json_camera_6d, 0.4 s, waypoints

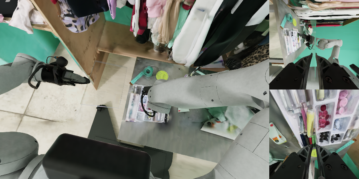R 122 16 774, 12 -3 99, -95 -31 11, 11. L -185 -32 611, 98 21 0, 7 -32 -95, 14. Camera 767, 0 -33 -94
{"right": {"position": [0.122, 0.016, 0.774], "rotation": [-0.301, 0.951, 0.070, -0.946, -0.307, 0.107], "gripper": 0.011}, "left": {"position": [-0.185, -0.032, 0.611], "rotation": [0.195, -0.925, 0.326, 0.067, -0.318, -0.946], "gripper": 0.014}}

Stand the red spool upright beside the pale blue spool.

{"right": {"position": [0.104, 0.006, 0.758], "rotation": [-0.260, 0.965, 0.030, -0.961, -0.262, 0.094], "gripper": 0.007}, "left": {"position": [-0.185, -0.032, 0.611], "rotation": [0.195, -0.925, 0.325, 0.067, -0.318, -0.946], "gripper": 0.000}}
